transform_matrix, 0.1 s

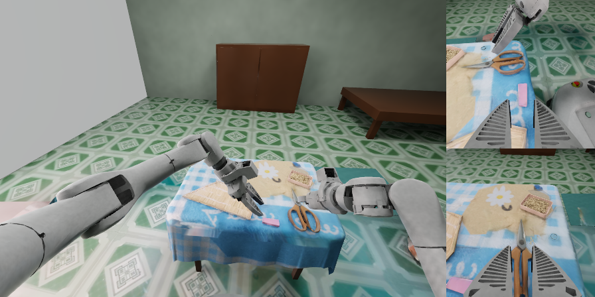R 542 -312 84, 64 -2 -77, -3 -100 0, 41. L 509 -121 75, -14 -62 -77, -98 22 0, 46. Base. Camera 41 22 649, 84 0 -54, 0 -100 0
right matrix: 0.768 -0.026 0.640 0.542 -0.021 -1.000 -0.015 -0.312 0.640 -0.002 -0.768 0.084; gripper: 0.041
left matrix: -0.168 -0.976 -0.140 0.509 -0.750 0.218 -0.625 -0.121 0.640 0.000 -0.768 0.075; gripper: 0.046
base: 0.000 0.000 0.000

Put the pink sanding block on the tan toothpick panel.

right matrix: 0.768 -0.026 0.640 0.542 -0.022 -1.000 -0.015 -0.312 0.640 -0.002 -0.768 0.084; gripper: 0.042
left matrix: -0.167 -0.976 -0.140 0.509 -0.750 0.218 -0.625 -0.124 0.640 0.000 -0.768 0.075; gripper: 0.048
base: 0.001 0.000 0.000
